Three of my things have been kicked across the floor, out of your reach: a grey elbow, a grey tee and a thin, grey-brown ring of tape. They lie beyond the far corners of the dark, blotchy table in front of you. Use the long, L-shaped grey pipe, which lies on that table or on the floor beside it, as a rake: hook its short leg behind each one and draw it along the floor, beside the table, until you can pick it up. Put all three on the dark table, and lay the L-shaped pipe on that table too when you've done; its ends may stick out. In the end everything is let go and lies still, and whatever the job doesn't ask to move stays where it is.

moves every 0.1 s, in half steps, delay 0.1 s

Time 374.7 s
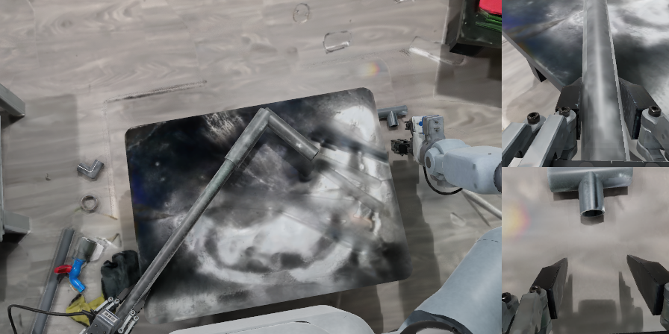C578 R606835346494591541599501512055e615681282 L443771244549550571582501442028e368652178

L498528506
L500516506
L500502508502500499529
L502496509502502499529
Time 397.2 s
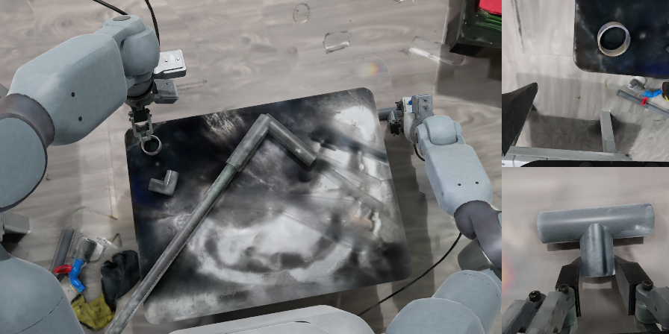C578 R604844362494591540599501514028e608722257 L440749331483598495526499403101e429614272

R498500501500498500473
R498500501500500500473
hold
hold
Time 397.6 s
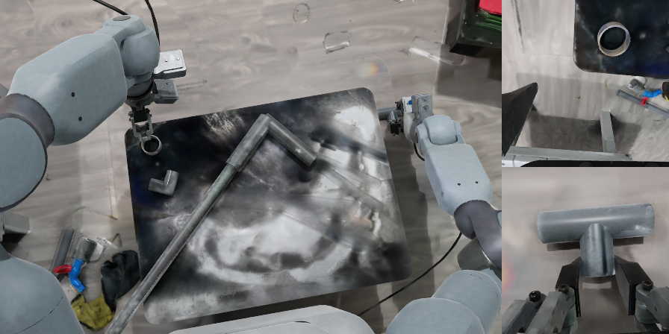C578 R604844363494591540599501514028e608722257 L440749331483598495526499403101e429614272

hold
hold
R503486497
R505472495
R511436491502500501490
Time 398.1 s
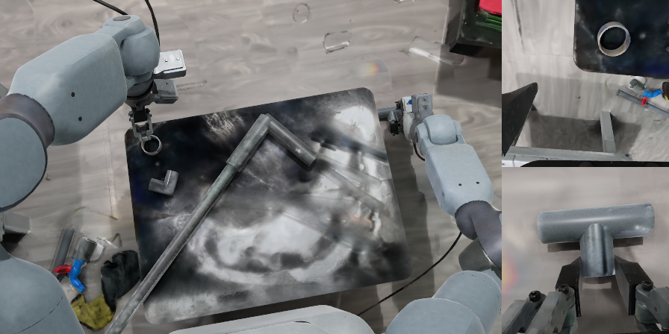C578 R605842362494592540599501513028e611720255 L440749331483598495526499403101e429614272

R510408486
R504384485503498503490
R493374481505498504490
R486370477e571416460
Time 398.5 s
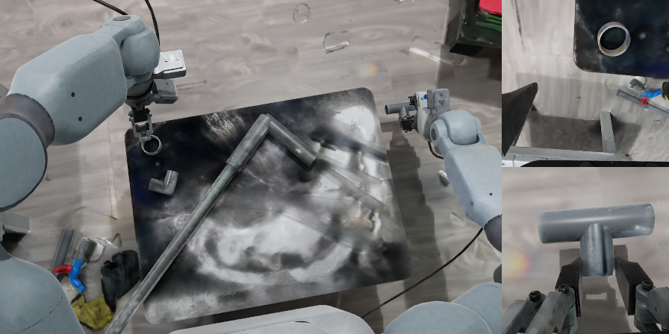C578 R607821359493591541599502512028e623711247 L440749331483598495526499403101e429614272

R479372478e564408470
R472374475
R464378471502496501490
R456378473
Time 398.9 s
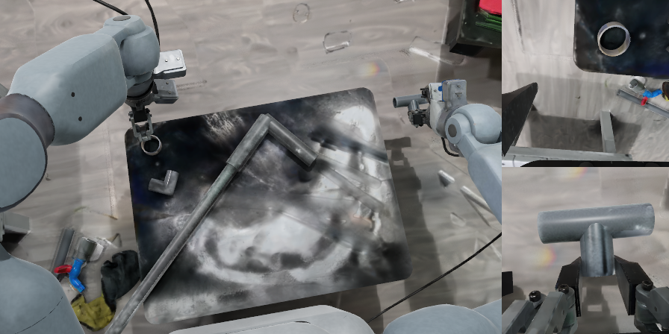C578 R603796354492590542599503512028e634694241 L440749331483598495526499403101e429614272

R452380470
R436386468
R428392467
R411410463
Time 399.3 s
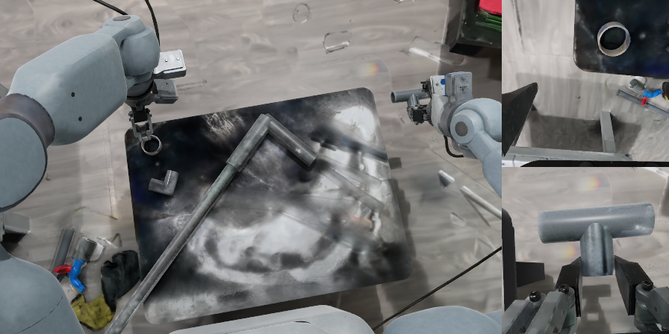C578 R593773348492590542599503512028e639679240 L440749331483598495526499403101e429614272

R401422462
R385462459498494499490
R378492462
R390528463498496499490
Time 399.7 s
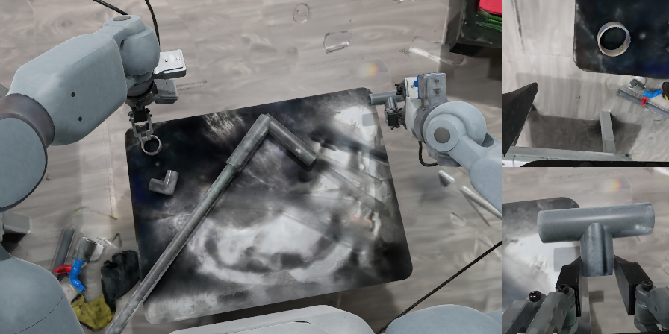C578 R573765340493591541599502513028e638679242 L440749331483598495526499403101e429614272

R409544470
R437550480e478542533
R453548483e481526530
R475530493499500498490
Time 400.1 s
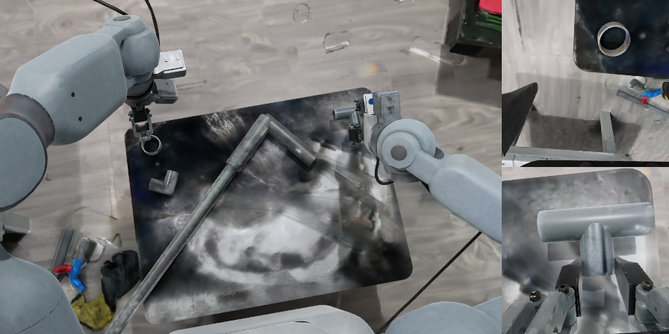C578 R559774336492591541599502514028e634689248 L440749331483598495526499403101e429614272

R485520494
R494508498501500498526
R500504500501500498526
R502502501500500500523e502484509
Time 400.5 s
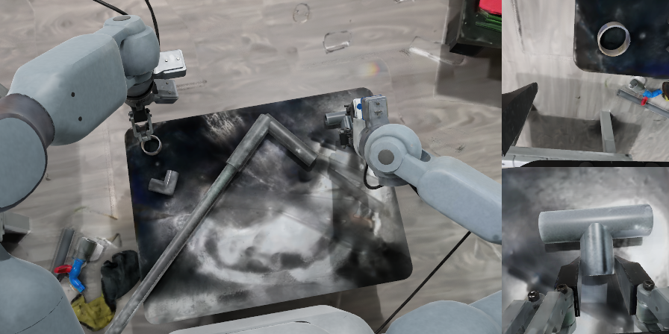C578 R556776335493591540599501514045e633691250 L440749331483598495526499403101e429614272

R500500500500500500508e504482509
R506500502
hold
hold
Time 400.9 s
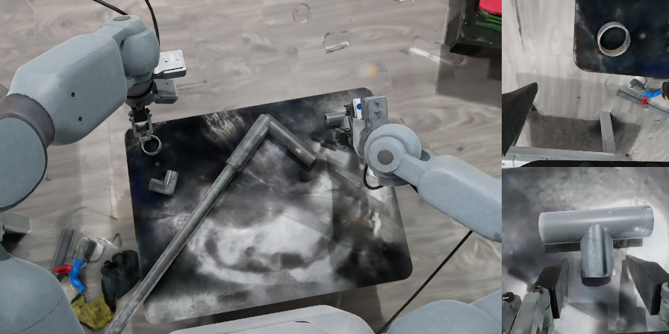C578 R557776335493591540599501514052e633690251 L440749331483598495526499403101e429614272

hold
hold
hold
hold
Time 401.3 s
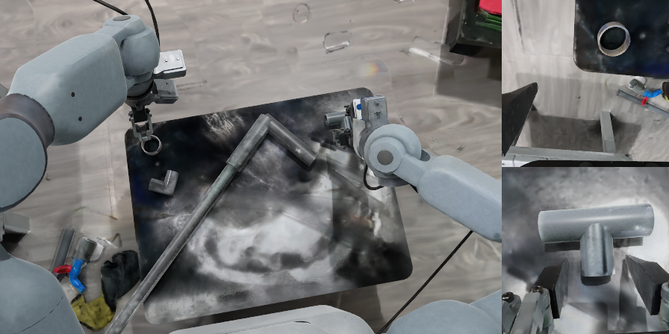C578 R557776335493591540599501514052e633689251 L440749331483598495526499403101e429614272

hold
hold
R501484496
R500468494
R499430498500500500527
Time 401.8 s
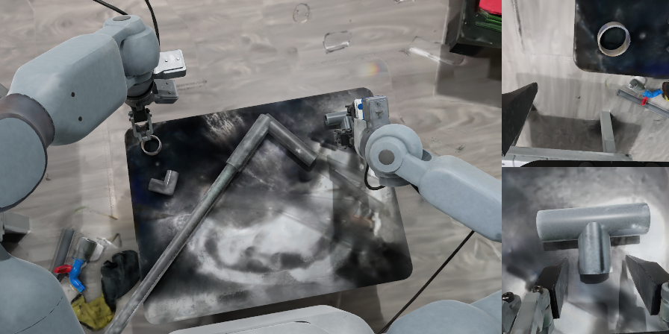C578 R557774334494591540599501514052e633687251 L440749331483598495526499403101e429614272

R496402501500498500527
R495390511504498501540
R495396511504498501527
R496428507504498501517
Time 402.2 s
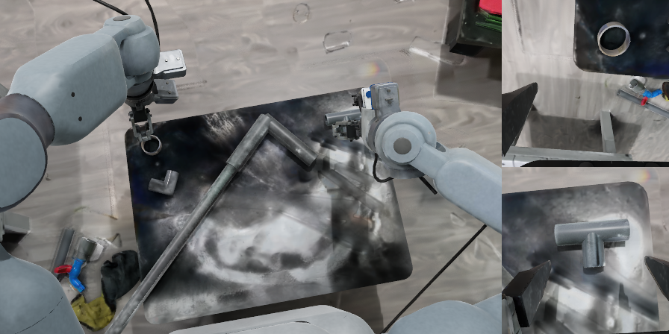C578 R557755334493592539599501514096e635683251 L440749331483598495526499403101e429614272

R496456507504500499505
R498484501e500484506
R496492501e501484504
hold
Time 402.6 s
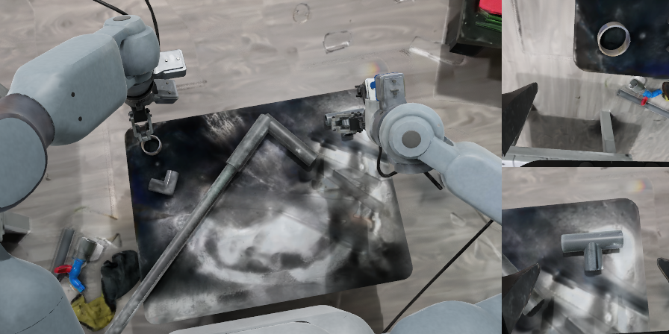C578 R557750335494591541599501513100e635680251 L440749331483598495526499403101e429614272

hold
R496500499
hold
hold
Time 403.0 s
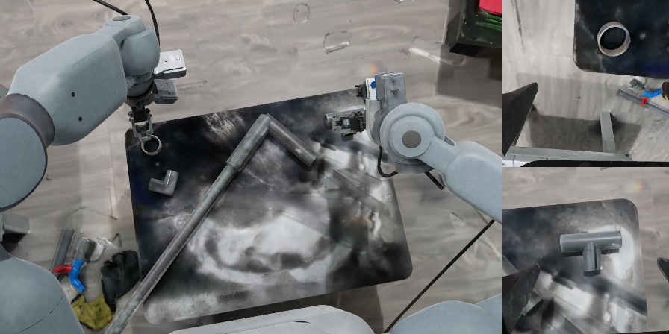C578 R557750335494591541599501514100e635679251 L440749331483598495526499403101e429614272

hold
hold
hold
hold
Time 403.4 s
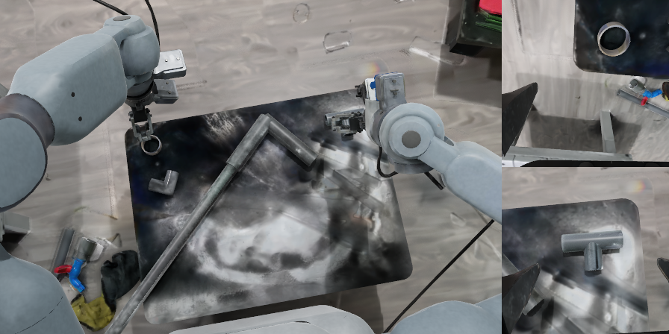C578 R557750335494591541599501514100e635679252 L440749331483598495526499403101e429614272

hold
hold
hold
hold
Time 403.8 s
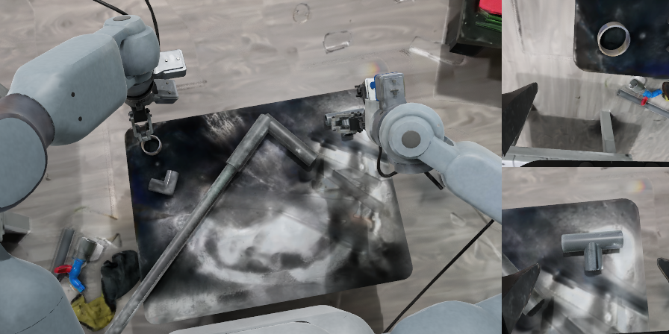C578 R557750335494591541599501514100e635679252 L440749331483598495526499403101e429614272

hold
hold
hold
hold
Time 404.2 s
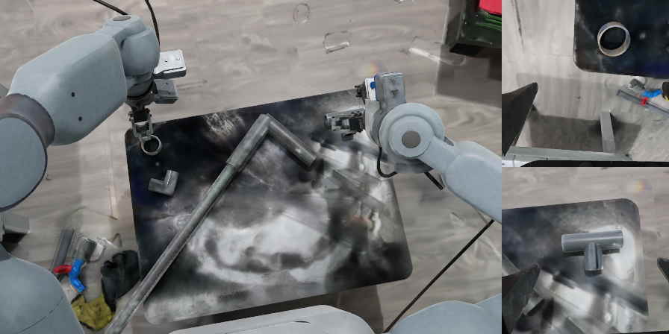C578 R557750335494591541599501514100e635679252 L440749331483598495526499403101e429614272

done
